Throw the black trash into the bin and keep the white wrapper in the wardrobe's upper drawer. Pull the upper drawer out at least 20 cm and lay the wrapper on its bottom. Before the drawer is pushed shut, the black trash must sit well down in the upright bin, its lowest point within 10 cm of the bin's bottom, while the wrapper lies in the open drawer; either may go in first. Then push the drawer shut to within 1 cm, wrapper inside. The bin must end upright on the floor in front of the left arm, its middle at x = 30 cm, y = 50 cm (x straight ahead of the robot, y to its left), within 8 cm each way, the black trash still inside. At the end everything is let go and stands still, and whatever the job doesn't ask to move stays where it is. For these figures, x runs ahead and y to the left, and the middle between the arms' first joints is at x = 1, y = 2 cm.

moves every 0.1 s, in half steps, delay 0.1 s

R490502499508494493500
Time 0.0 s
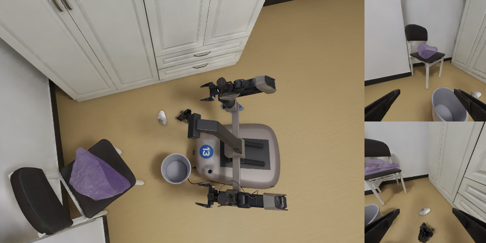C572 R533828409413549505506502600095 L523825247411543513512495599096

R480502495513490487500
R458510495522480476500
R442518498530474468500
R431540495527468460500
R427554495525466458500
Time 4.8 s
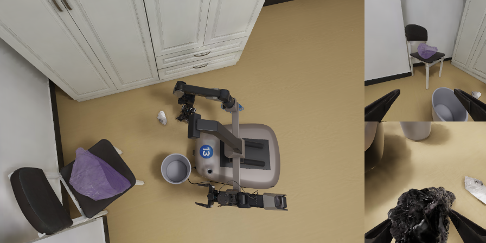C572 R513934407489594467405500531070 L523825247411543513512495599096

R502500500500500500488
R502500500500500500494
R502500500500500500494
R502500500500500500494
R502500500500500500504
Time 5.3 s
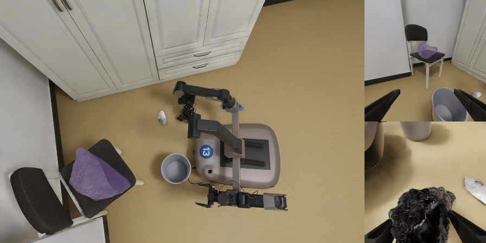C572 R513934407489594467405500531069 L523825247411543513512495599096

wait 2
R500478500500500498507
R500456498
R494432494
R483420491500502504500
R476404474498506504500
R471392458498508502500
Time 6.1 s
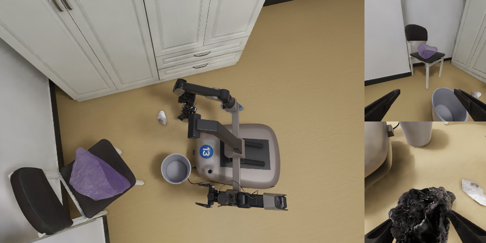C572 R514920404491594467406503534070 L523825247411543513512495599096

R464378438496508502500
R455370427494508504500
R453364421494508506500
R453362419495508508500
R454366411493510509500
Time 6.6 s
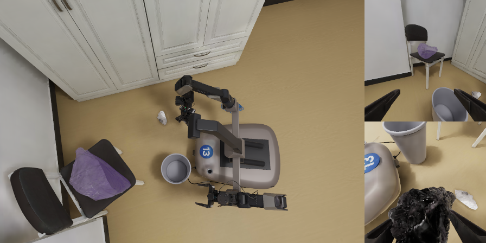C572 R509893389492593465411509545070 L523825247411543513512495599096

R452370405491510509500
R455382391491510509500
R458394379491510509500
R467416362488508507500
R474432353488506503500
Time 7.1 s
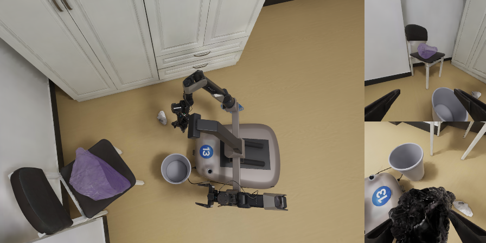C572 R500870365486592463419510557070 L523825247411543513512495599096

R484456347488506501500
R488476342490506501500
R496492342492506497500
R498500344492506497500
R498504344494506496500
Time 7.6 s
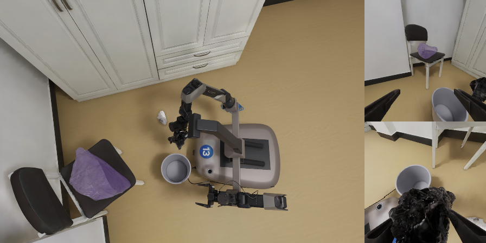C572 R495864330482589459426515566070 L523825247411543513512495599096

R500506348494508496500
R498506348494508496500
R500508352494508496500
R500508374496506498500
R503510396496504498500
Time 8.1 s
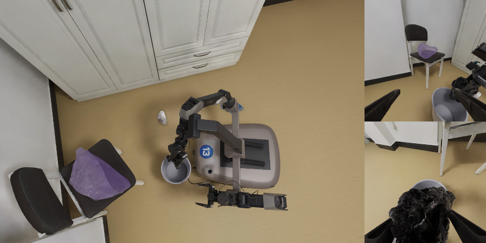C572 R493863297480588457434520572070 L523825247411543513512495599096

R503508430
R501506454500502498500
R501506478
R497500490
hold
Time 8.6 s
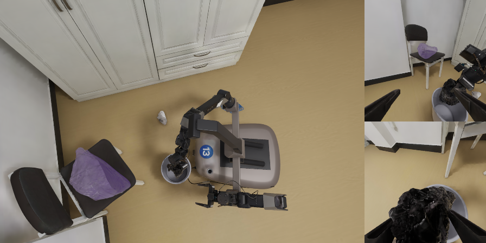C572 R494865287481588456435522573070 L523825247411543513512495599096

R496494500
R496494500
R496494500
R496496500
R498496500
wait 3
R500522500498498502500
R498546500
R500578502502496500500
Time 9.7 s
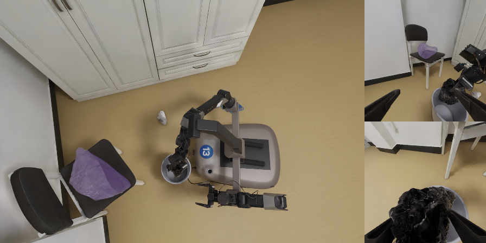C572 R493866286479587455435522572070 L523825247411543513512495599096

R500606506
R504620506
R509626507
R509624507
R507622508
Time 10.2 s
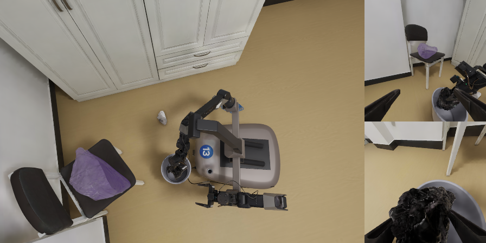C572 R492889286479587455434521572070 L523825247411543513512495599096

R507620508
R504618506
R504602506
R507588508
R504572506
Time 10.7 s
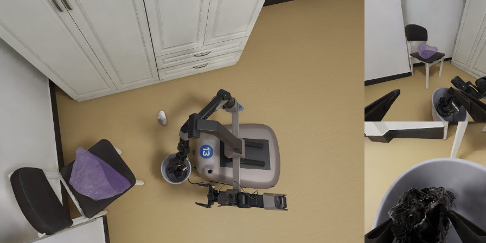C572 R493912287480588456434521572070 L523825247411543513512495599096

R502564504
R502558502
R502556504
R504540504500498500514
R504524506502498500514
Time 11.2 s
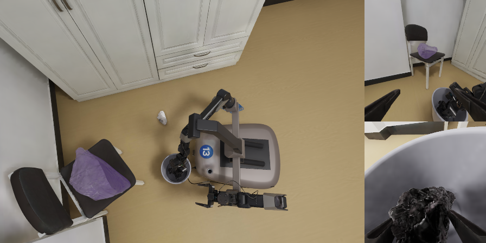C572 R493923286480587456434521572074 L523825247411543513512495599096

R502510504500498500509
hold
hold
hold
R500502502
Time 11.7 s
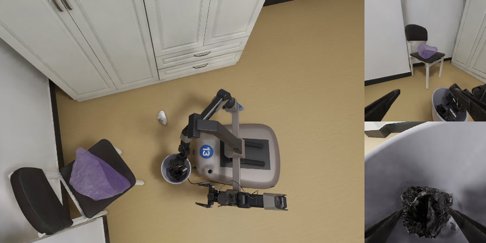C572 R493923287480587456433521571083 L523825247411543513512495599096

R500502502
hold
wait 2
R500478500
R500456500
R496420494
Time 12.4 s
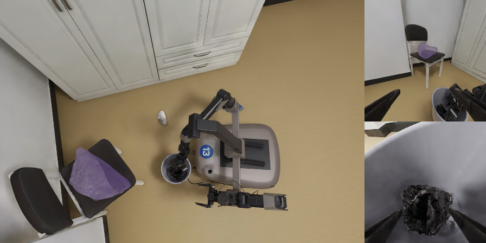C572 R494922288481588456433521571083 L523825247411543513512495599096

R491392489
R491376487
R491374491
R495392508500502502500
R496410524
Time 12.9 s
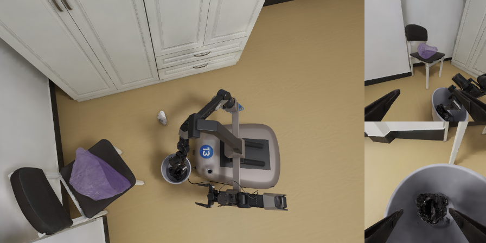C572 R493899288480587456433521572083 L523825247411543513512495599096

R495438552504506502500
R495456575506508504500
R495468607508510505500
R489472633512512505500
R488472647514514505500
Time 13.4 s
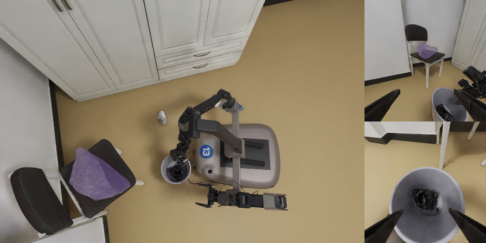C572 R494891307477590463437515576083 L523825247411543513512495599096

R486468649513514507500
R488468651513514507500
R488470653512516505500
R486470651513516507500
R488472653513514507500
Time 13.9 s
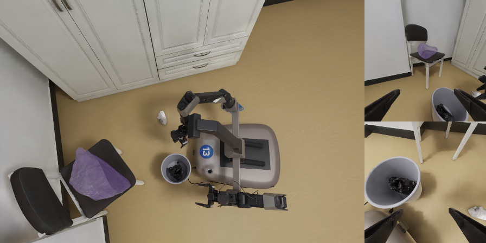C572 R492886342469592476444503583083 L523825247411543513512495599096

R490474653513516507500
R490474655512516505500
R492474655514516505500
R492476657514518505500
R500478654516518503500
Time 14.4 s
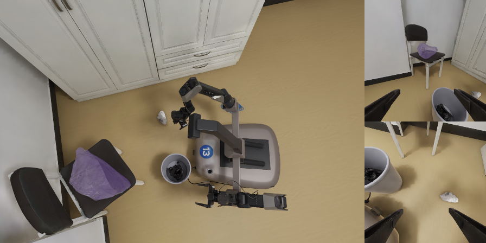C572 R491881377464593489452492587083 L523825247411543513512495599096

R506478656520520501500
R514478655522522499500
R518480655522522497500
R528482654526522492500 L488502503503498488500
R534484656527524490500 L476502504508498475500
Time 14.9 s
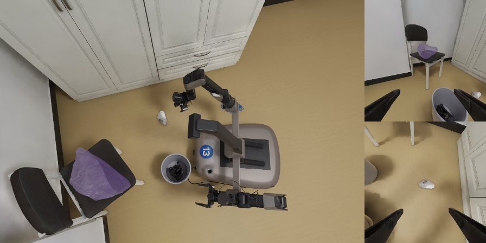C572 R495877413467594510463477590083 L523825247411544514512494599096

R542484654529526488489 L458514505511496457495
R548486651529526486489 L447526514514496445495
R552488647531526484486 L437548518510496437492
R556488649533528482492 L433562520508494437494
R564492644535530478489 L436582526506494435491
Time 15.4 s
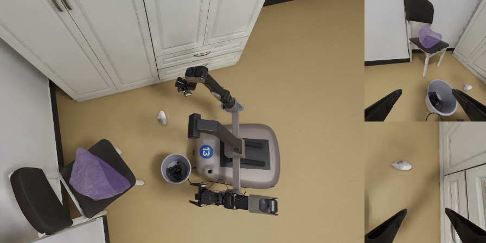C572 R506874447482591538475459588066 L510828249432571515501480598087

R570494642534530476492 L438594530504496436494
R573496637534528474488 L446616534500496434490
R575496635534530474492 L452630535496494434492
R577498635534530474489 L469650540494494434488
R577498633532530474492 L481662543492496436491
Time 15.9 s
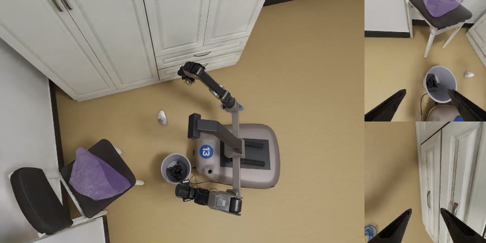C572 R522871479511575565483437576048 L497849256468594514486481597071

R579500629532530474489 L497674538490498445490
R575500627532528474492 L508680532489498453494
R565504604525524478492 L515668519492500466500
R552506585519520483495 L519650509494500476500
R536506556511512487500 L516608503497500486500
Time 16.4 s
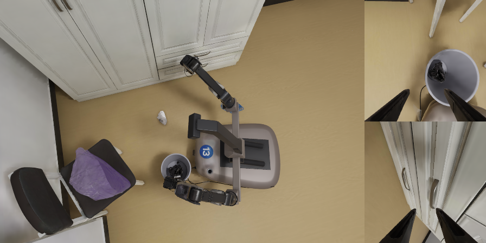C572 R537869506538553576484423562033 L495884262496600508480491598061

R524506534507508491500 L514576499497500492500
R513506515504504496500 L508540497
R505504508 L506516498
L502504498
hold
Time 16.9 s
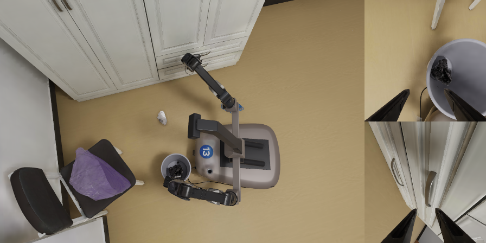C572 R540870510542549576483422560033 L497894263499600507480493598061

hold
hold
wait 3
R503508516 L500522502
R508518532 L498544504
R517524539 L504564506
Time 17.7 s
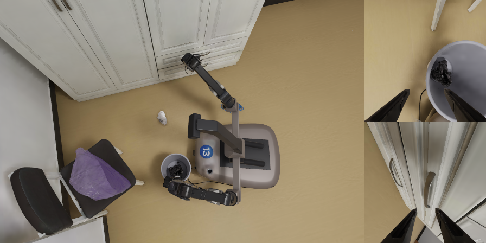C572 R540871513542548577482421559033 L495896263497600507479492598061

R521528539 L506572506
R520526533 L506572504
R518522527 L508572503
R516520523 L508564503
R516518523 L510558503
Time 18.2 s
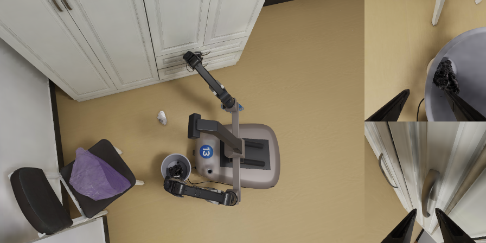C572 R543875521543548577482422559033 L495911264497600507479492598061

R511512513500502500467 L508534501500502496460
R506506504500502500467 L508516499500502498460
R500502500500500502481 L502504500500500500460
R498500502500500502491 L500500500500500500471
R498498502500500502491 L500500500500500500485
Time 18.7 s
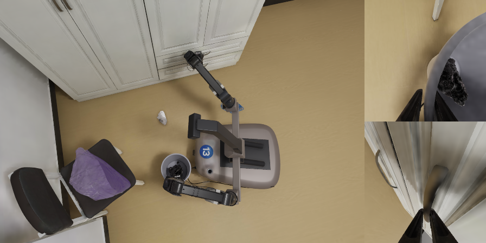C572 R545877522543549576482422560010 L496916265498600507480492598011

R498498502500500502491 L500500500500500500490
L500500498500500500490
L500500498500500500490
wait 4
R505500488 L500478496
R508500471502502498491 L497458492
R515498451 L485444479
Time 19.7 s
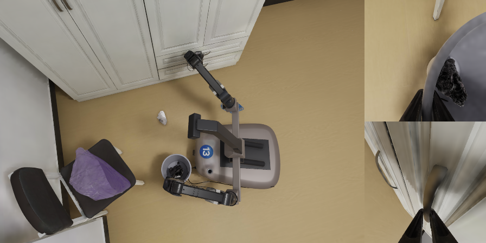C572 R545877522542549577484421559010 L498914263501600506480494598011

R520498433500504494491 L466442470
R524498416498504494491 L450456447502498506490
R526498410497504492491 L443472432
R526498408499504492491 L450484411
R526498408499506492491 L463490400
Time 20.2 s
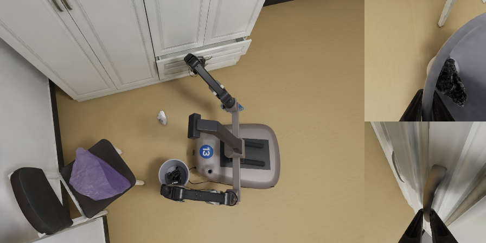C572 R549877506544548576484421559010 L489906249500600507481493598011

R526498408497504492491 L481494393
R526498408497504492491 L489496391
R526496408497504492491 L499498392
R526496408497502492491 L503500392
R526496408499502492491 L507500391
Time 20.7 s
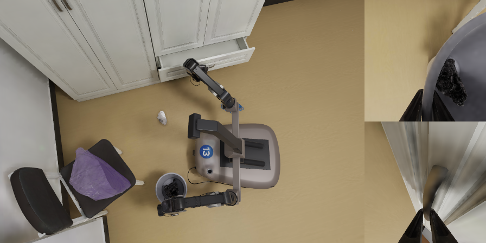C572 R555877488548547574485421559010 L488905222499600507481493598011

R526496410499502492491 L509502391
R524496416497502492491 L513502391
R523496420497500492491 L513502391
R518496439497500492491 L513504393
R515496451497498492491 L511504393
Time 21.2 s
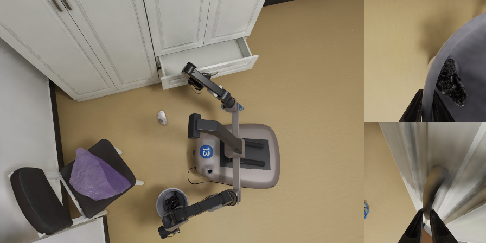C572 R559877471551545573485421559010 L490905196499600507481493598011

R508496473498498494491 L510516415
R505494486 L510526437
R503494492 L508536469
R503494492 L505540488
R503494492 L502540496
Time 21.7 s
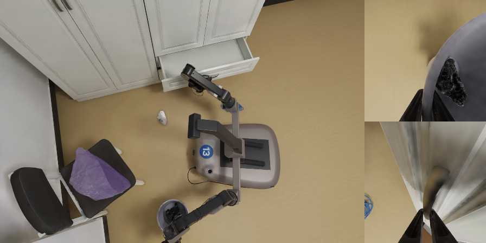C572 R560877468551545573485421560010 L492911181499600506479494598011

R503494492 L500538500
R504496494 L498524506
R502496496 L498510506
R502496498502498498521 L494500506502500500540
R502496500502500498521 L494500506502500500540
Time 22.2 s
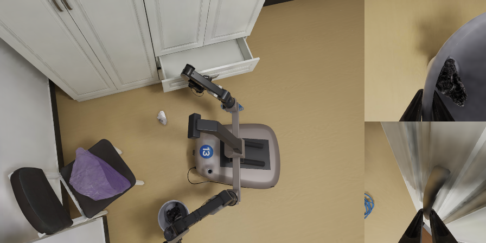C572 R560877467552544573483422560013 L493916180499600507479493598019

R502500500500500500516 L494500506502502502531
R498506500 L497502508502502500511
R500506502 L496502506
R500506502 L498502502
L498500500
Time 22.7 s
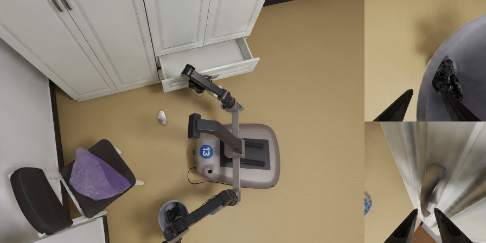C572 R560876467552544574482421559029 L492916181499600508480492598049

hold
hold
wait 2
R489490485 L502476498
R476480468 L502452496
R453482455498500504500 L499416492
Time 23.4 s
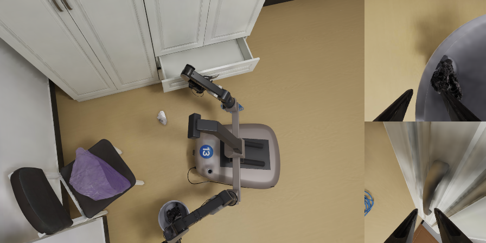C572 R561875464554544572483422560029 L493913182500600508480492598049

R437486452497500510500 L501394490
R423508455493502518500 L510376493496498504517
R415526460492506525500 L518370497496498504517
R401548454488512531500 L528372504496500504531
R390558449484516535500 L532378506496500504522
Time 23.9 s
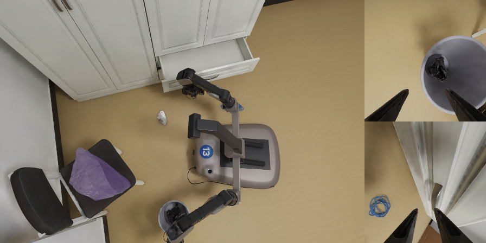C572 R544878453552556565502424564029 L498887182500600508480492598074

R382566446482518537500 L526406506496498504521
R382566444482520537500 L518430503496498504511
R384568442484520535500 L508462501498500502506
R386568441484520535500 L504484500
R388568441482520537500
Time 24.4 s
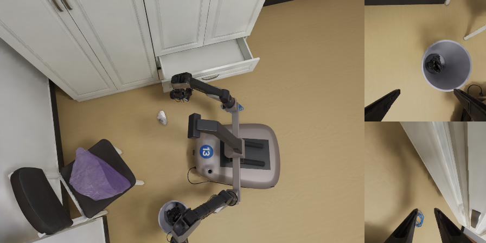C572 R516894440540580546539440570029 L502873183499600507480493598095

R390568441482520537500
R390568441484520535500
R390568439484520535500
R390570439484520537500
R392570439484520537500
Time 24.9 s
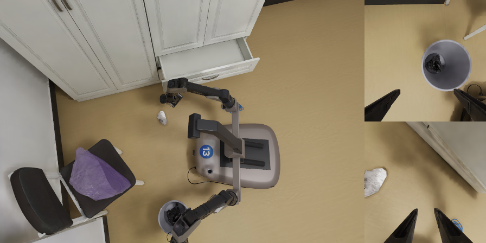C572 R489910427518595527569468565029 L502873183499600507480493598095

R394572441482522537500
R394576441482522537500
R402586444484522537507
R410596444482522537507
R443602456484520533537
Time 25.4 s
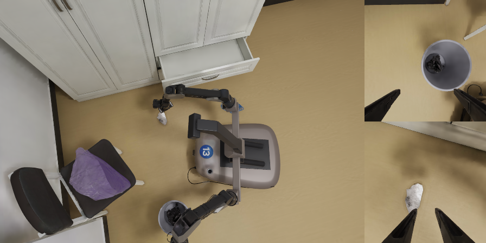C572 R461927414486598513586506550035 L502873183499600507480493598095

R468606470486518529534
R497590484489514519537
R511572491493508511520
R512540497496504504510
R506514498
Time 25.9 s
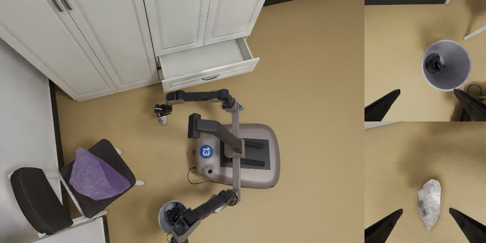C572 R457944410471596507588524540085 L502873183499600507480493598095

hold
R496498498
R496498498
R498498498
hold
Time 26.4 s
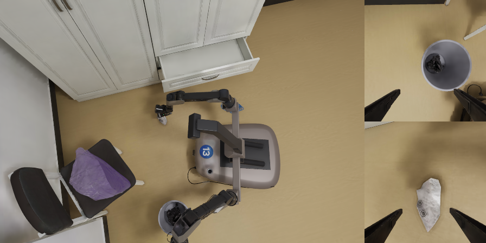C572 R457945410470595507588525540085 L502873183499600507480493598095

hold
R494520496
R490540497500502500500
R494556496
R508568495
R512564495
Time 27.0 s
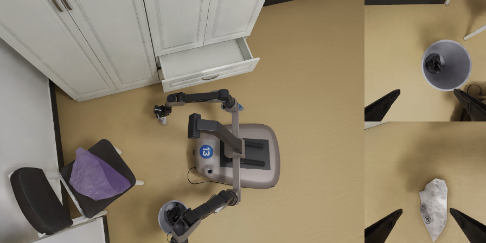C572 R453951410469595507588526539085 L502873183499600507480493598095

R514556495
R512546497
R510538497
R510526497500502498495
R510516499500502498495
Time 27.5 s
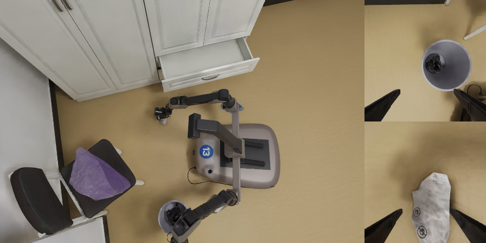C572 R454960409469595507589526538084 L502873183499600507480493598095

R508508497500500498495
R504502498502500498495
R502502498502500498495
R502502498500500500495
R502502498500500500495
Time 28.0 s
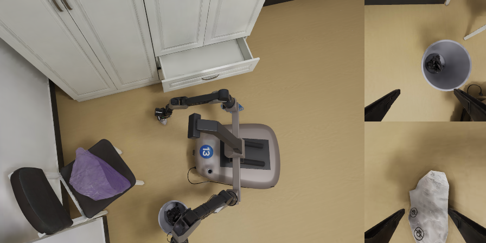C572 R454960409470595507589525538075 L502873183499600507480493598095

R504502500500500500495
R500500500500500500495
R502500500500500500495
R498500500500500500495
R500500500500500500495
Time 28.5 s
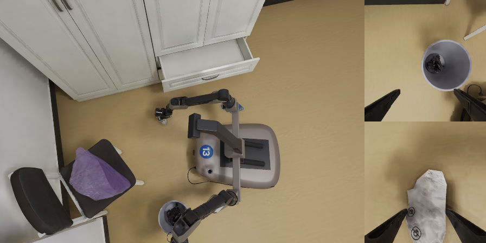C572 R455961409471595507589525538066 L502873183499600507480493598095

R498498500500500500495
R500500500500500500495
R500500500500500500495
R500500500500500500495
R500500500500500500495
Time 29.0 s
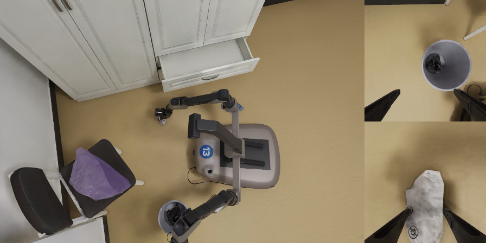C572 R455961409471595507589525538058 L502873183499600507480493598095

R500500500500500500495
R500500500500500500495
R500500500500500500495
R500500500500500500495
R500500500500500500495
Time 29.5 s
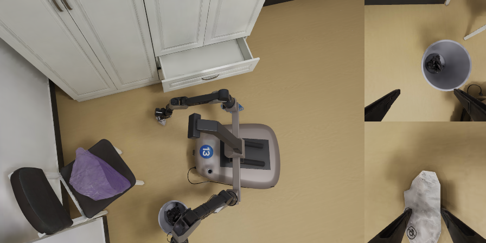C572 R455961409471595507589525538050 L502873183499600507480493598095

R500500500500500500495
R500500500500500500495
R500500500500500500495
R500500500500500500495
R500500500500500500495
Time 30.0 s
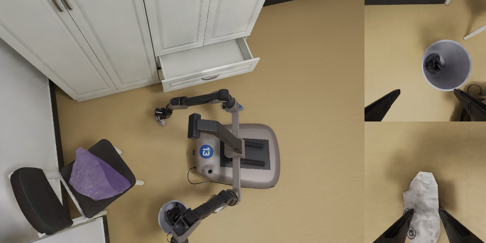C572 R454960409470595507589525538042 L502873183499600507480493598095

R502500500500500500495
R500500500500500500495
R502500500500500500495
R500500500500500500495
R500500500500500500495
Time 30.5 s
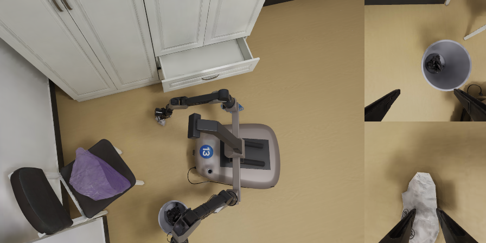C572 R454960409470595507589525538034 L502873183499600507480493598095

R500502500500500500495
R502502500500500498495
R502502500500500498495
R502502500500500500495
R502502500500500500495
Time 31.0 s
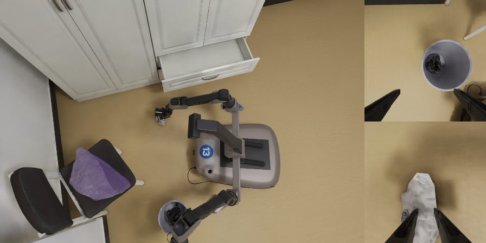C572 R454960409470595507589525538026 L502873183499600507480493598095

R502502500500500500495
R502500500500500500495
R502500500500500500495
R502502500500500498495
R500502500500500500495
